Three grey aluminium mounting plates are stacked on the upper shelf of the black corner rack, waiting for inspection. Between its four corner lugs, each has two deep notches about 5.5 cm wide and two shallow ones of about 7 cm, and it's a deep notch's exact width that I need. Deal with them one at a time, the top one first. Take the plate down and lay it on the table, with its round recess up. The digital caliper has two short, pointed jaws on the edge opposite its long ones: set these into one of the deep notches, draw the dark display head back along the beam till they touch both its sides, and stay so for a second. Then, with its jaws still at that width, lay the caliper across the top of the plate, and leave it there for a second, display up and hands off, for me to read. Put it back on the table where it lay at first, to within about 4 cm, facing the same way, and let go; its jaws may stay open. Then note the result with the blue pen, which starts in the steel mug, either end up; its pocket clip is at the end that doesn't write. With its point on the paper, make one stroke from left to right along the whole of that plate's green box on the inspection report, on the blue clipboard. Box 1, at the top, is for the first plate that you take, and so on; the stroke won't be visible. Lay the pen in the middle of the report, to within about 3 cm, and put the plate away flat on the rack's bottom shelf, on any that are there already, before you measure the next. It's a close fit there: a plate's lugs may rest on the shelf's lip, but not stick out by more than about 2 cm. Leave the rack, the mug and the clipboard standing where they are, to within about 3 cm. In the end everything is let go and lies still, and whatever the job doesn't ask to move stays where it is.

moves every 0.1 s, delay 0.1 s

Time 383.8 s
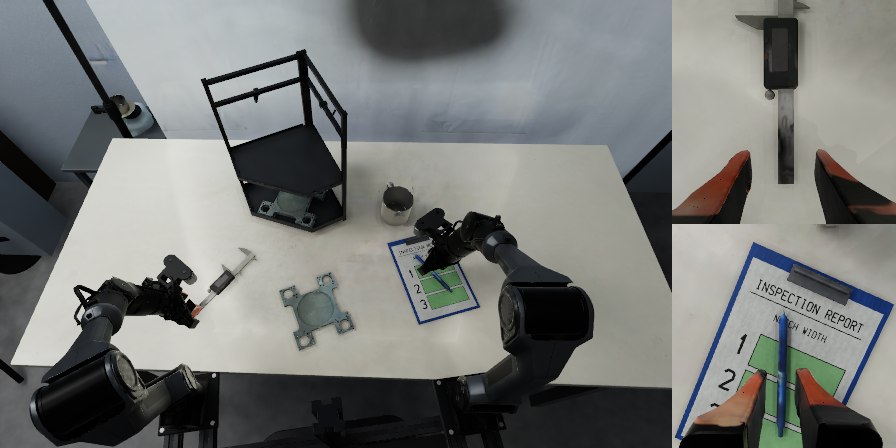C559 R553717355482596520579502562023 L408721328522594527579499438045

hold
hold
hold
hold
L500508499500499499487
L501515499500499499487
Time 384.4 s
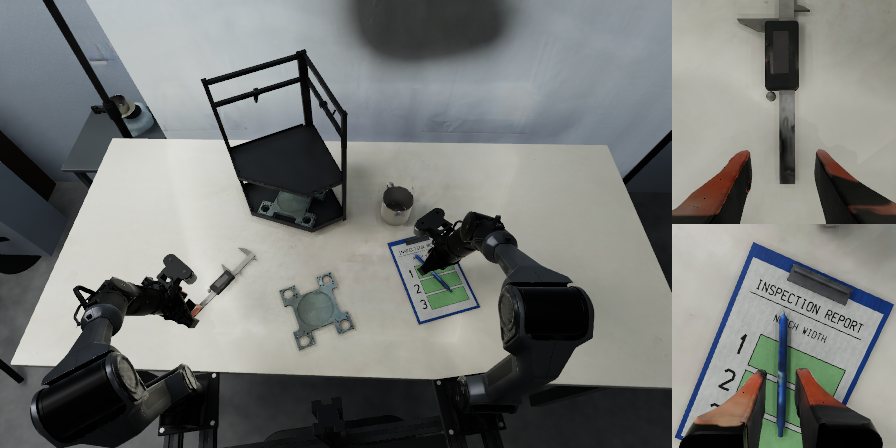C559 R553717355482596520579502562023 L408720328522593528579500438042

L501520498500499499493
L499516497
L498514498
L499514497
L499515497
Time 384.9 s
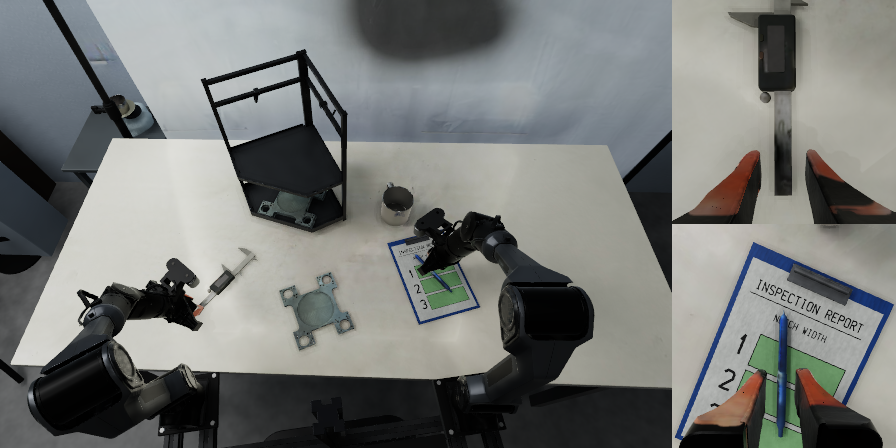C559 R553717355482596520579502562023 L409725328524593529579499438031

L499514497
L499513497
L499513497
L499513497
L499510496
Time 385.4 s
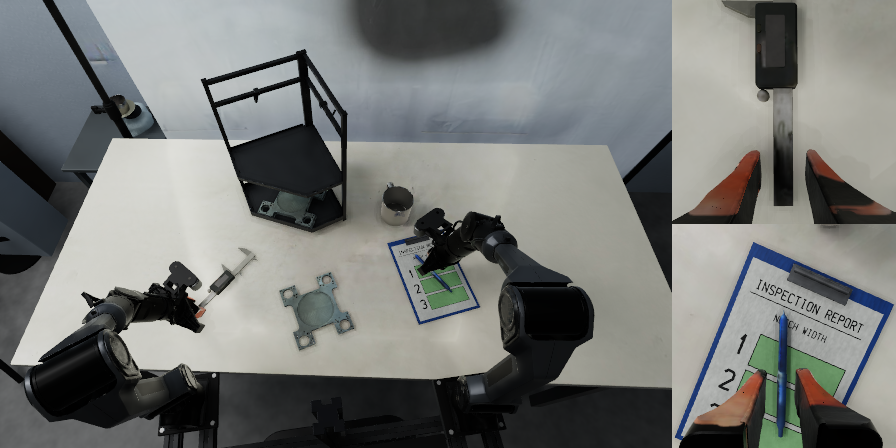C559 R553717355482596520579502562023 L409728328524593529579499438031

L499508496
L500506496
L500505496
L500505496
L500505496
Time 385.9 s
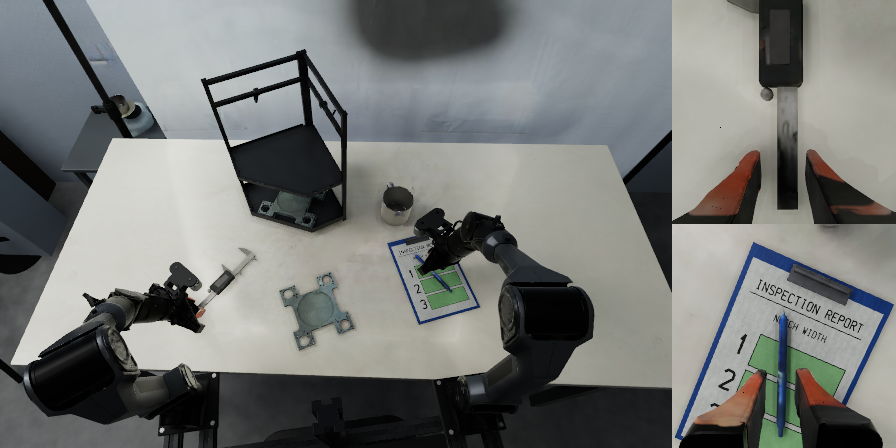C559 R553717355482596520579502562023 L409729329523593530579500439031

L500504496
L500503498
hold
hold
hold
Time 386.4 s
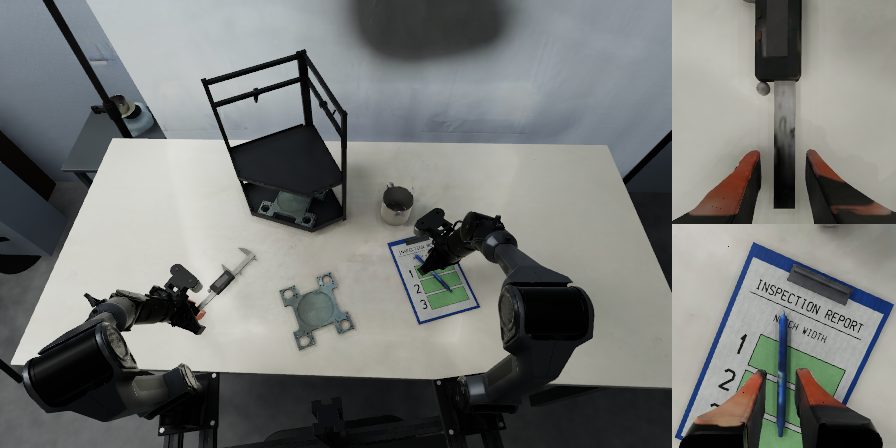C559 R553717355482596520579502562023 L409731328523593529579499439031

hold
L500500500500500500468
L500500500500500500468
L500500500500500500483
L500500500500500500486
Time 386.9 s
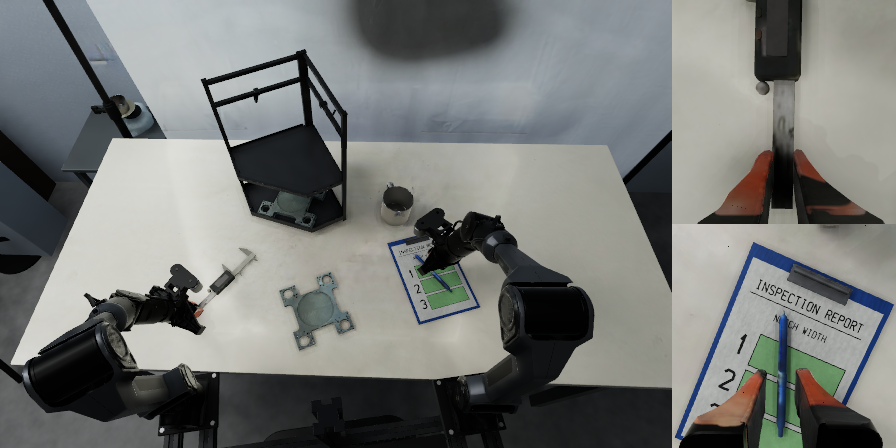C559 R553717355482596520579502562023 L409731328523593529579499439014

L500500500500500500486
L500500500500500500486
L500495500
L500489500
L500484500
L500479501
L500482503
L500488503
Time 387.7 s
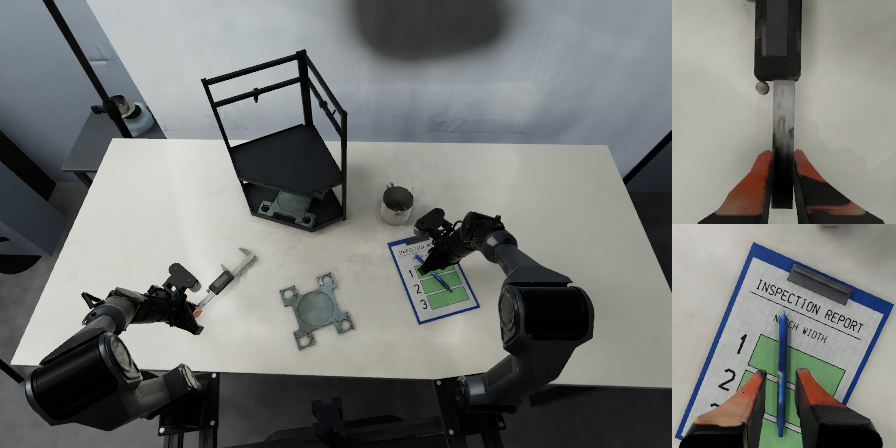C559 R553717355482596520579502562023 L409728327523593527579499439014

L499492503
L499493504
L499494504
L499494505
L499495504
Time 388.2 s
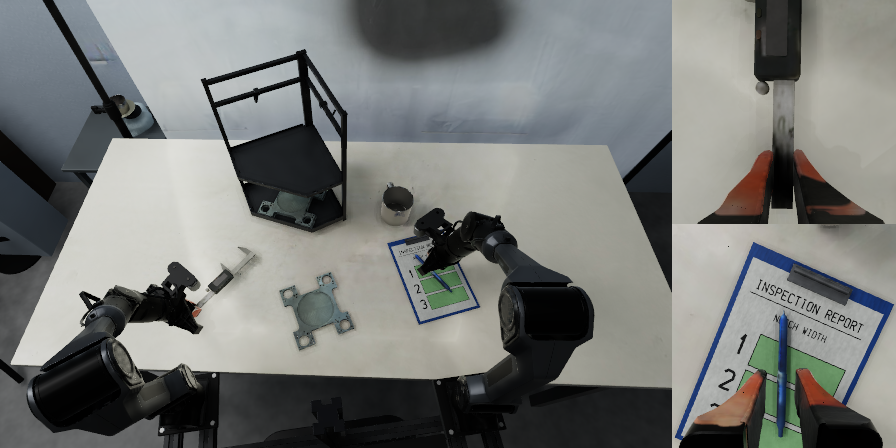C559 R553717355482596520579502562023 L409726327523593527579498439014

L499497502
hold
hold
hold
hold
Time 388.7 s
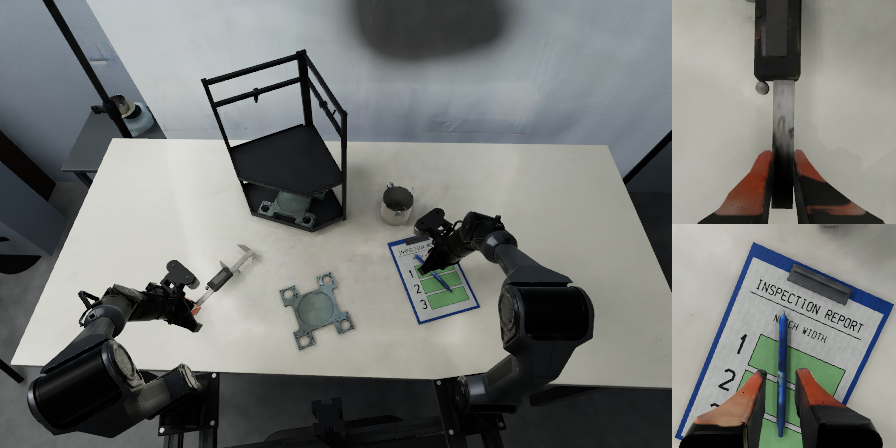C559 R553717355482596520579502562023 L409725327523593528579499439014

R490499499500495501540 L507500505500505500490
R480498499499490502540 L514500509500510500490
R462497498499481503540 L524500514500516500490
R447496496499475505522 L530502515499519500490
R436497494499470507509 L533503517499521500490
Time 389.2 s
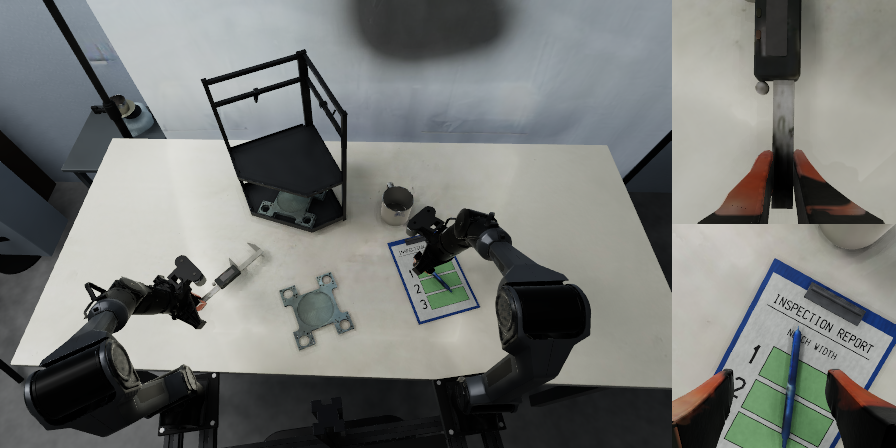C559 R547715356478596518570503571074 L413725331526593526572500430014

R430497493499467509500 L533503518499522500490
R428496492499466510500 L532503518499522500490
R427496492500466510500 L532503518500522500490
R427496492501467511500 L528505513499518499490
R427496492501467512500 L523507509499515499490
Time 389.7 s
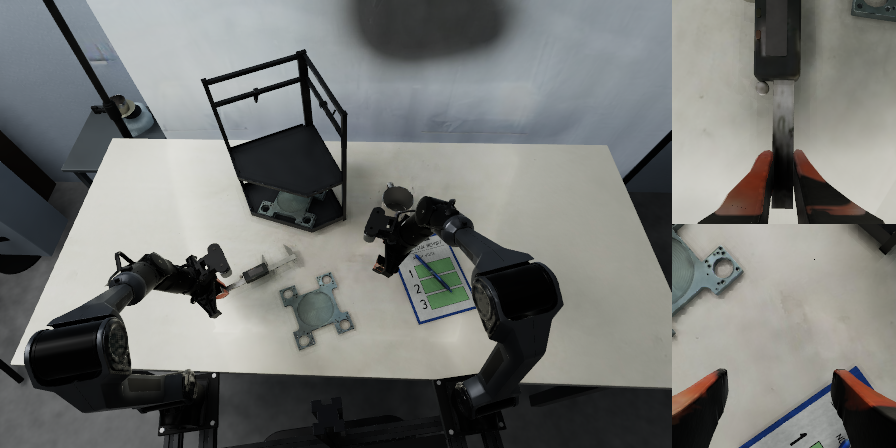C559 R518713356461592505531508595079 L426725338532593517548500412014

R428496492502468513500 L515510504499509499490
R428495491503469514500 L510512502499505499490
R433497491503471514500 L505513501
R437500491502473514500 L503514501
R447511492500477512500 L502511501
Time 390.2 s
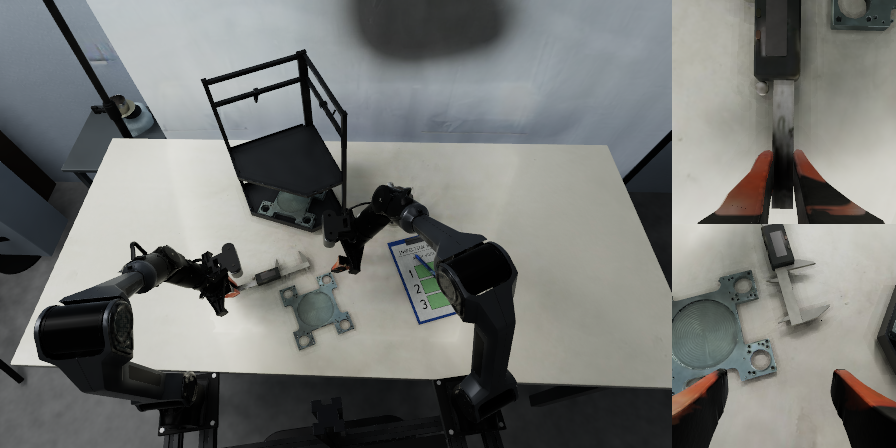C559 R489712355447584490486503599079 L431728339535593512538497408014

R454521492498480510500 L502509499
R465526492497485507500 L502506497
R474526493497490505500 L503505496
R485516495497494503500 L502505496
R492507496498497502500 L502505497
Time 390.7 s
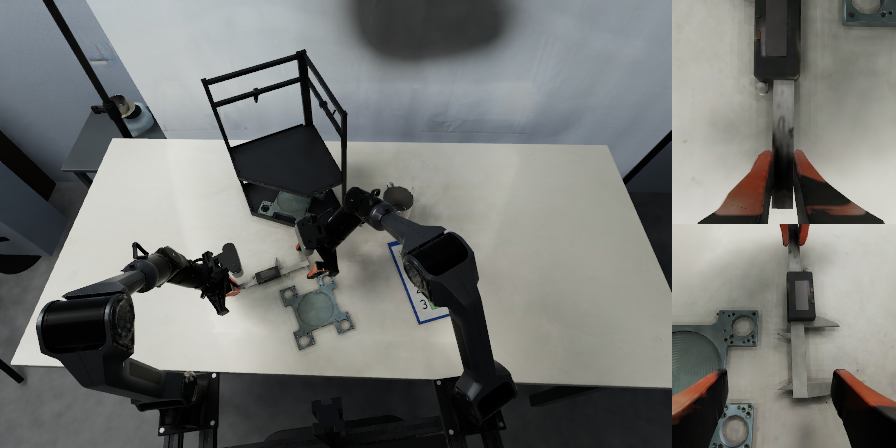C559 R474720354442578476464502593079 L430729340534593513539499408014

R496502497 L502504497
R497500497 L501502498
R497500497
R497501497
R498501497
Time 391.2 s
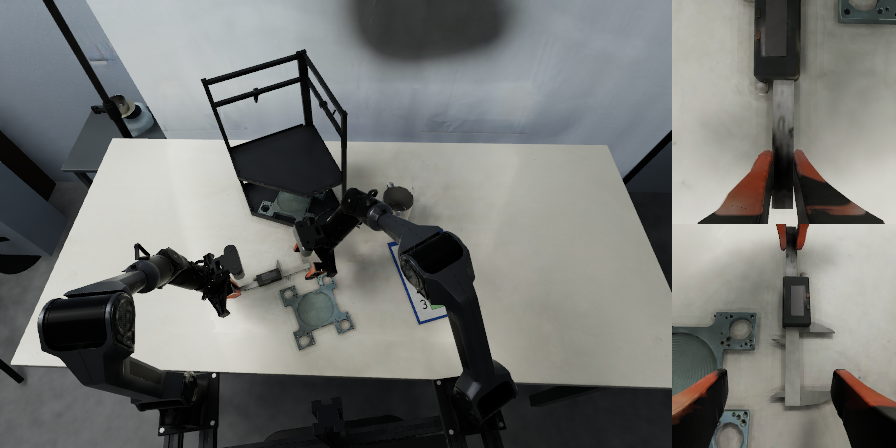C559 R473721354441577475463502593079 L431730340535593513538498408014

R499501498
hold
hold
hold
R491503498500500500467 L500502500
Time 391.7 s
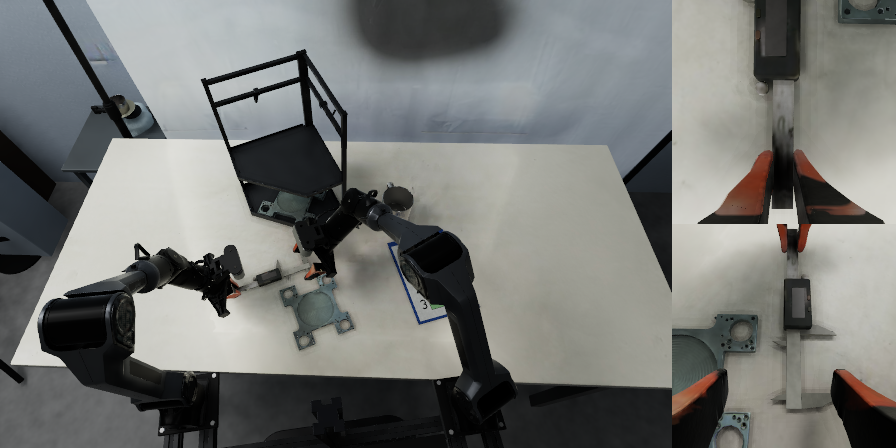C559 R473721354441577474463502593079 L431730340535593513538498408014

R482505495500500500467 L500503500
R470507492500500500481 L500502500
R461509492 L500502500
R459509494501501500500
R460509495 L500502499
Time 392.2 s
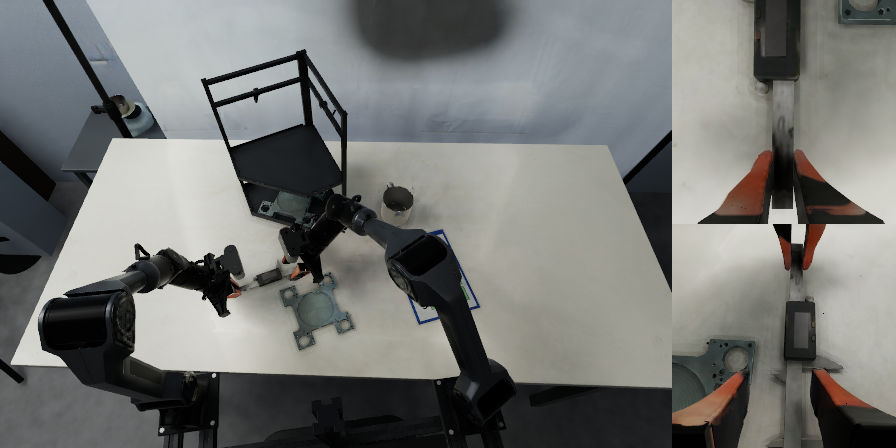C559 R465723351442576472460503591047 L431730340535593513538499408014

R471509498 L499502499
R481509501
R492510505
R497511506501503500500
R498508506
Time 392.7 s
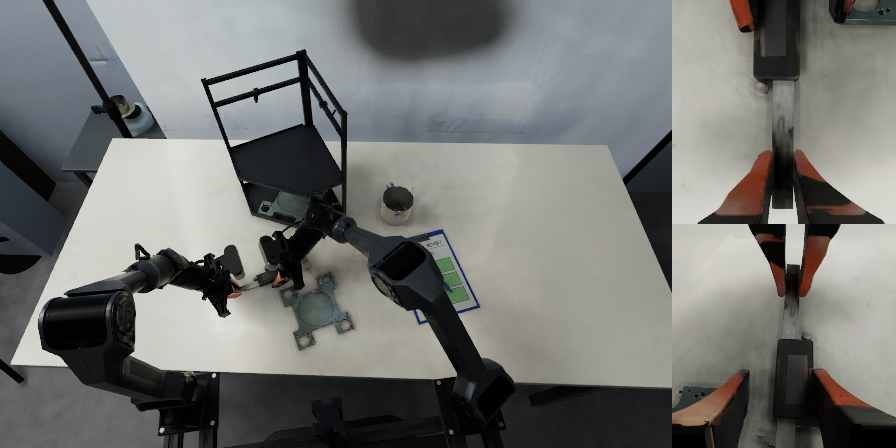C559 R453727348442576471459503591047 L431731340535593513538498408014

R499508506
R500508505
R500507505
R500507505
R500507505
R501507504
R501506504
R500503505501501499509 L500500499
R499499506501501499509
R500496506501501499506 L500499500
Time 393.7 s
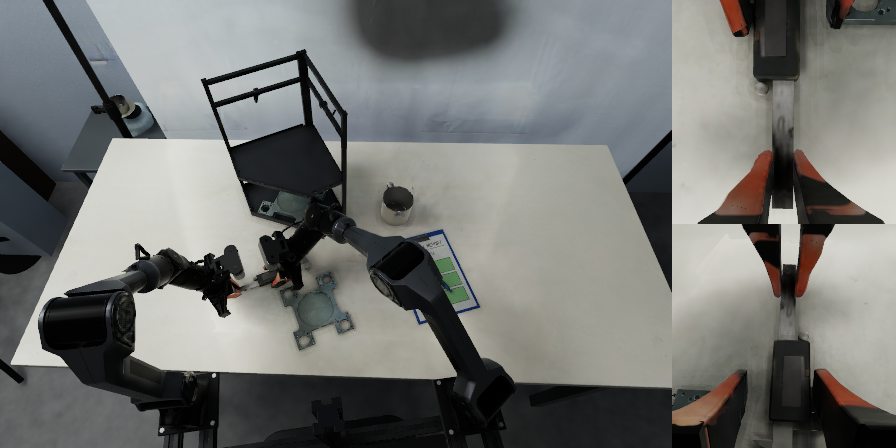C559 R452729348442576472460503591052 L431731340535593513538498408014

R500489503
R500488502
R500489501
R500492500
R501494499
